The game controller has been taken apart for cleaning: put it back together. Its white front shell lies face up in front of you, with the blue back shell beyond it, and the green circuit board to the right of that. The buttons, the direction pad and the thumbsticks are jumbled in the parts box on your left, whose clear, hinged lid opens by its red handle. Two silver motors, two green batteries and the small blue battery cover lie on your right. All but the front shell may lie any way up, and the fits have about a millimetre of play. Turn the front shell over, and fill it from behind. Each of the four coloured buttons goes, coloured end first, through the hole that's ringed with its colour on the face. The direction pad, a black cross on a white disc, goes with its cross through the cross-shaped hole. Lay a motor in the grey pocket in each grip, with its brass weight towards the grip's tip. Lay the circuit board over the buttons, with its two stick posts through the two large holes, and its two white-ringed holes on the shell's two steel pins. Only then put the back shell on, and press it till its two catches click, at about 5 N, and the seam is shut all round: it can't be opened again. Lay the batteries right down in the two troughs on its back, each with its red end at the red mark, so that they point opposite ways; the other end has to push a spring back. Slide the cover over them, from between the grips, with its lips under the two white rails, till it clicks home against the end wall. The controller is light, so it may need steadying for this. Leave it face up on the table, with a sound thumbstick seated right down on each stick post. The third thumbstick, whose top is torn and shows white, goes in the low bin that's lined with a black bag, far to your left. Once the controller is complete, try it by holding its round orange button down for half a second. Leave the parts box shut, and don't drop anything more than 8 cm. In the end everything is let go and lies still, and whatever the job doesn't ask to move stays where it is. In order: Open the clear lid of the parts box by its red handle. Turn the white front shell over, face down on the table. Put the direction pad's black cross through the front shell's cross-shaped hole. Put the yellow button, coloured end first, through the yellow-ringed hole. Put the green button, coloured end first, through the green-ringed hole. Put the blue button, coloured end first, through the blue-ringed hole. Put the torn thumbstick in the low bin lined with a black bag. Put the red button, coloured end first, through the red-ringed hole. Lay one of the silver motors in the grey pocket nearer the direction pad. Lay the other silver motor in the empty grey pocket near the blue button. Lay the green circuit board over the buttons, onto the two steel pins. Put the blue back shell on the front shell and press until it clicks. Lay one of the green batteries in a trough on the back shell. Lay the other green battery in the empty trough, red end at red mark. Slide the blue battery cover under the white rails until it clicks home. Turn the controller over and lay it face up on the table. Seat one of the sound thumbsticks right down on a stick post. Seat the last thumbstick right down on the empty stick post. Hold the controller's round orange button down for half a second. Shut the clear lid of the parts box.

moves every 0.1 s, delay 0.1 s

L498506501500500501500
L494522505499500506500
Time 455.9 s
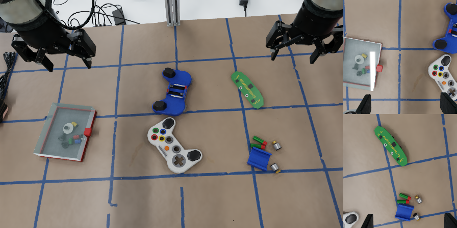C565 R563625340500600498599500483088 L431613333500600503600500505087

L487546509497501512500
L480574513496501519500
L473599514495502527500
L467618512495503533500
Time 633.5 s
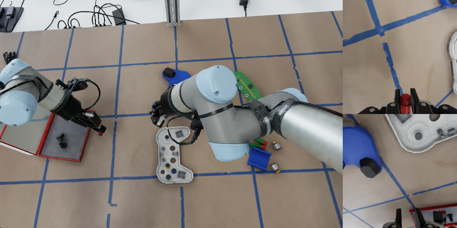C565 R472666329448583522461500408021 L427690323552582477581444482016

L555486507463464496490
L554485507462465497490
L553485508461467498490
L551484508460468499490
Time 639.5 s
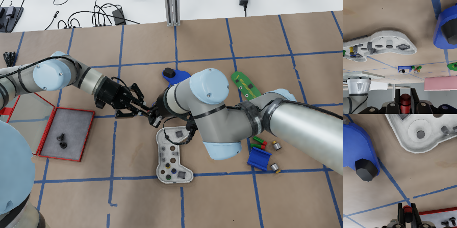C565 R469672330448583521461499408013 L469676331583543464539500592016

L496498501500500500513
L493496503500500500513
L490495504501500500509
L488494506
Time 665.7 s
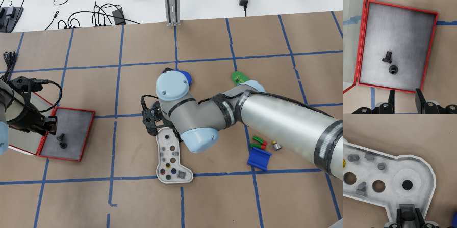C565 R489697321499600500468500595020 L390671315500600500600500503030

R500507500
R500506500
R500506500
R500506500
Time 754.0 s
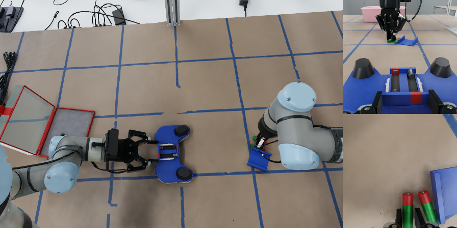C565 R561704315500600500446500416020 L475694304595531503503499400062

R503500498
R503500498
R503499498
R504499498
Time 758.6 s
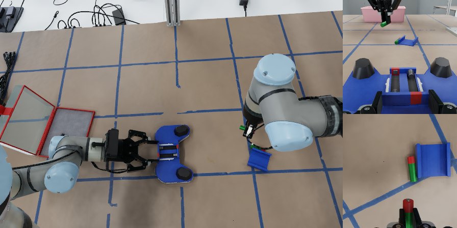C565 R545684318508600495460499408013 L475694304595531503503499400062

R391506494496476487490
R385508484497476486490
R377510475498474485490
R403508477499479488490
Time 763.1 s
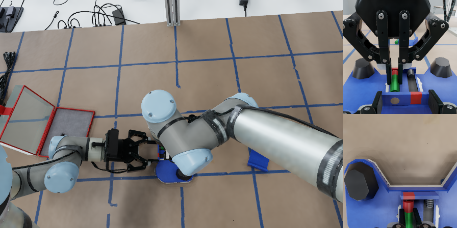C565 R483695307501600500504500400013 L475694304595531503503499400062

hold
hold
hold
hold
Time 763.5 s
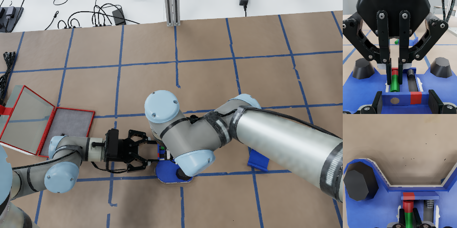C565 R483695307499600501503501400013 L475694304595531503503499400062

hold
hold
R500500500500500500514
R500499501500500500505
R502493501500500500505
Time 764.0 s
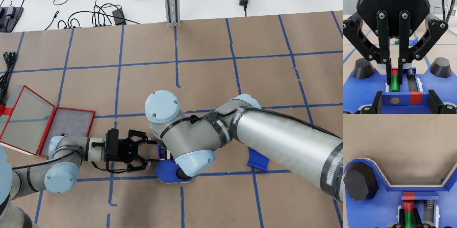C565 R483695307499600501504501400013 L475694304595531503503499400062

R503488501500500500505
R505482501
R506477501
R506479501
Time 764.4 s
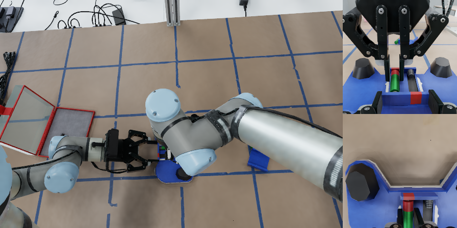C565 R484693307499600500503500400018 L475694304595531503503499400062

R504484501
R502489501
R501494500
R500496500
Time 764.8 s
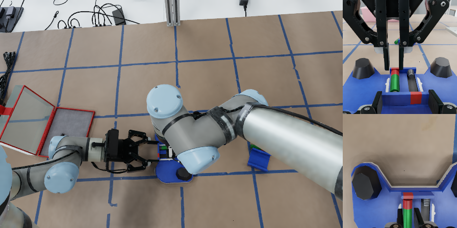C565 R485689307499600500503500400018 L475694304595531503503499400062

R500497500
R500498500
hold
hold
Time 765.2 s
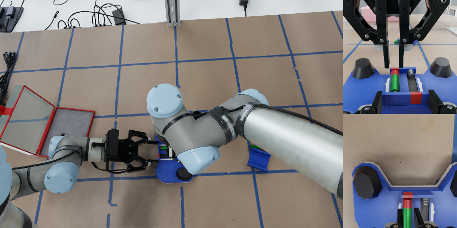C565 R485688307499600501503501400018 L475694304595531503503499400062

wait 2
R510502504499501500500
R537505512499505500500
R574509521499510500500
R614515524500516500500
R600513520500514500500
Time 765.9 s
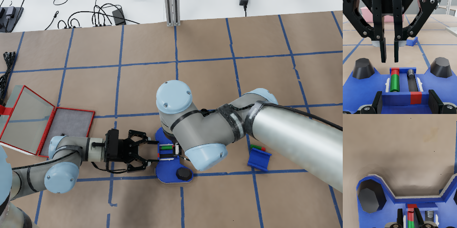C565 R493689310499600500500500400018 L475694304595531503503500400062

R621516514500517500500
R631518503500519500500
R606515499500515500500
R609516490500516500500
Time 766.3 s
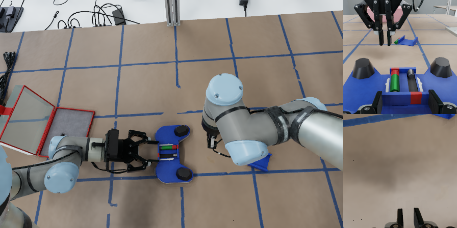C565 R522693315499600500486500401018 L475694304595531503503500400062

R598515484500515500500
R581513483500513500500
R557510486500509500500
R534506490500506500500
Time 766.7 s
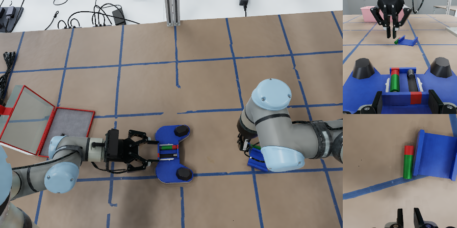C565 R545696312499600500474500404018 L475694304595531503503499400062

R518504494500503500500
R508502497
R504501498
R502501499
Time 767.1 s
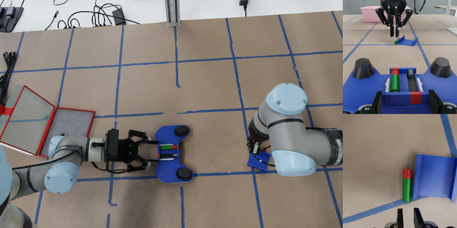C565 R552697311499600500470500405018 L475694304595531503503499400062

hold
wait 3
R499503500
R499506500
R499510500
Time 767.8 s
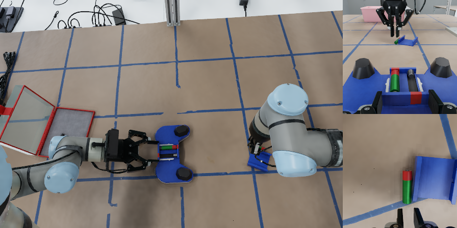C565 R552697311499600501470500405018 L475694304595531503503499400062

R499513500
R499514500
R499514500
R499513500
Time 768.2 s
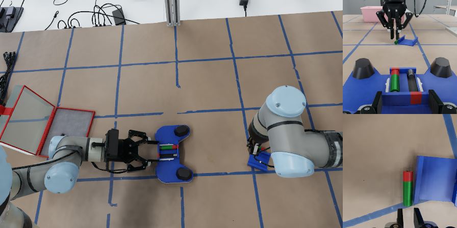C565 R552700311499600501470500405018 L475694304595531503503499400062

R499513499
R500510499
R501509499
R503507499
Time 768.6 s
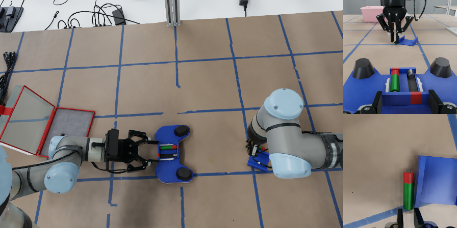C565 R552703311499600501470500405018 L475694304595531503503499400062

R504505498
R505503498
R506502498
R506501498
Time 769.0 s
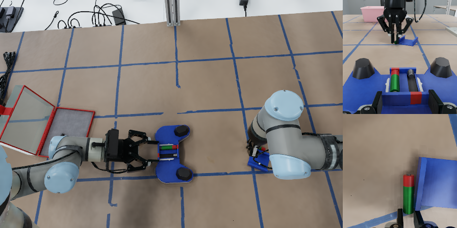C565 R553704310499600501470500405018 L475694304595531503503499400062

R505501498
R505500499
R504500499
R504500499
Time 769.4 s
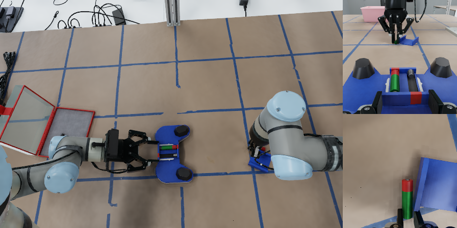C565 R554704310499600500470500405018 L475694304595531503503499400062

R504500499
R504500499
R504499499
R504499499
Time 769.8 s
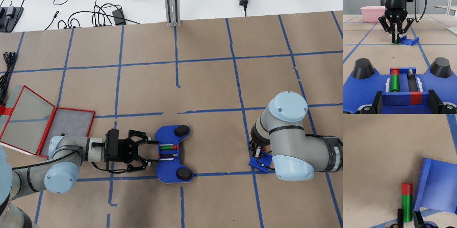C565 R555704310499600500470500405018 L475694304595531503503499400062

R504499499
R504500498
R504500498
R503500499
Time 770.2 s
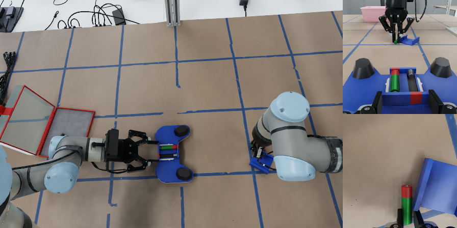C565 R556704309499600500470500405018 L475694304595531503503499400062

R502500499
hold
hold
hold
R500500500500500500483
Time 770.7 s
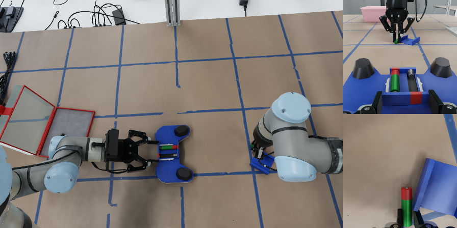C565 R557704309499600500470500405018 L475694304595531503503499400062

R500499501500500500483
R500500501500500500483
R500500501
R500500500500500500488
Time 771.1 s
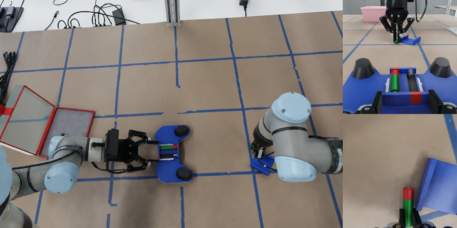C565 R557704309499600500470500405013 L475694304595531503503499400062

R500500500500500500488
R500500500500500500487
hold
R500494500
R500488500
R500482500
R500478500
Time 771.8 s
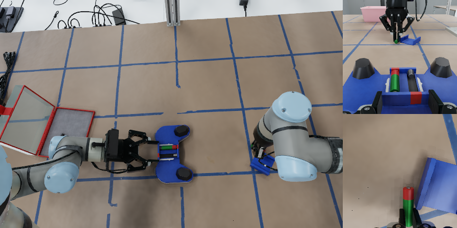C565 R557703309499600500470500405013 L475694304595531503503499400062

R500478500
R500484500
R500489500
R500494500
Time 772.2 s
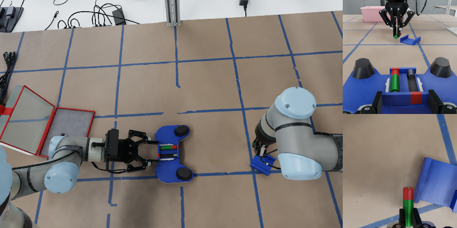C565 R557698309499600500470500405013 L475694304595531503503499400062

R500497500
hold
hold
hold
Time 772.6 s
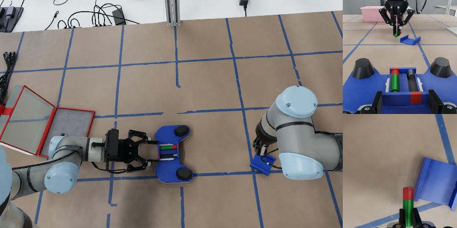C565 R557697309499600500470500405013 L475694304595531503503499400062

hold
R499500500500499500490
R497499500500496500490
R494498501500492500490
R489496502501487501490
R484495503501481501490
R479493504502476502490
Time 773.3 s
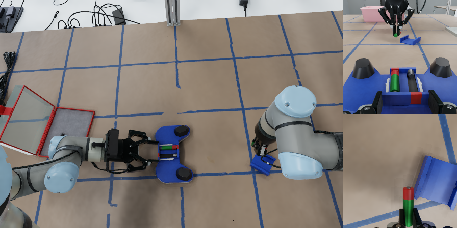C565 R555697309499600501476500403013 L475694304595531503503499400062

R474492505503470503490
R469490505503465503490
R465488505504461503490
R461487504504457503490
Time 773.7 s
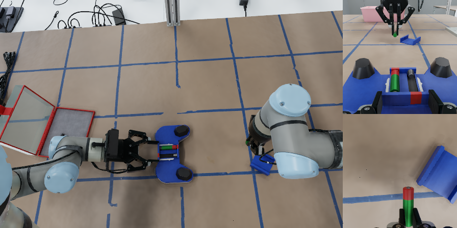C565 R550695310497600502499502400013 L475694304595531503503499400062

R458486504505454503490
R455485503506451504490
R452483501507448504490
R450482500507446504490
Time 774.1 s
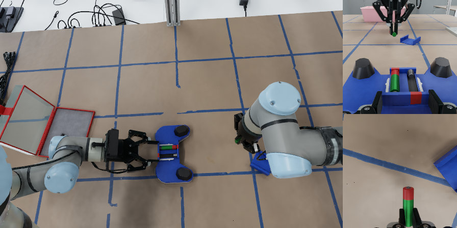C565 R540692311493600504536506407013 L475694304595531503503499400062

R449481498508445504490
R447481497508444504490
R447481495509443504490
R447480493510444504490
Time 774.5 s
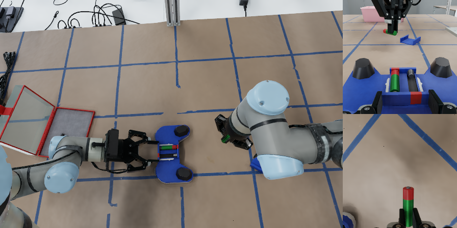C565 R528687311487599506573514433013 L475694304595531503503499400062

R447480491510444503490
R448480490510446503490
R449480488510447503490
R452481487510449503490
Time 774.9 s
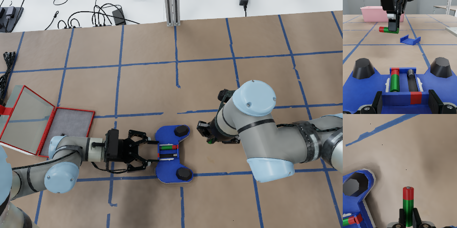C565 R515682309481598506595520474013 L475694304595531503503499400062

R454481487510452503490
R457482486510455503490
R461483487510459503490
R465485487509463503490
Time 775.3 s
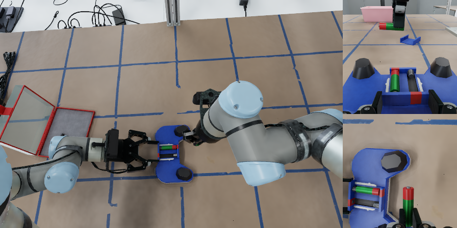C565 R504678306476597505596523516013 L475694304595531503503499400062

R470487488508468503490
R474489489507473503490
R480491491505479502490
R485494494504485501490
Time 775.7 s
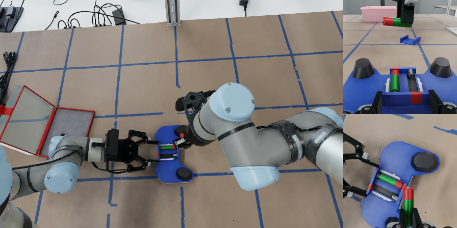C565 R496674303472596505587523543013 L475694304595531503503499400062

R491496496502490501490
R494498498501494500490
R497499499501497500490
hold
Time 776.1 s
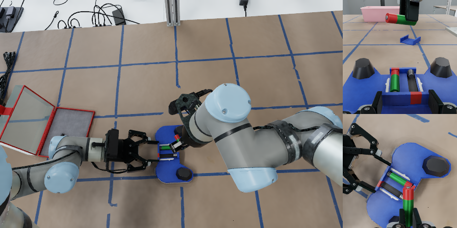C565 R494673302471596504582523553013 L475694304595531503503499400062

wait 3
R499501500500499500490
R498504500501495501490
R496507500502489501490
R493512500504483502490
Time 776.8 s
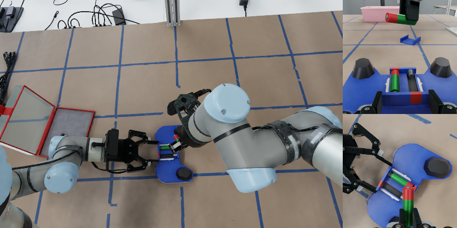C565 R493673302471595504581522555013 L475694304595531503503499400062

R490516500506476502490
R487519500508470503490
R485522500510465503490
R484524499511461504490
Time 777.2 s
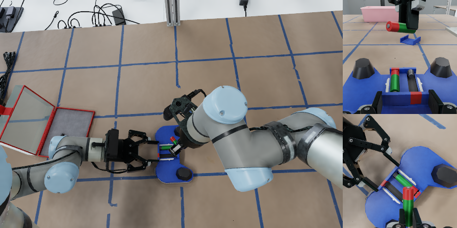C565 R491676302468595503569521570013 L475694304595531503503499400062

R483526498513459504490
R483526497513458504490
R484526497514458505490
R485525496514460505490
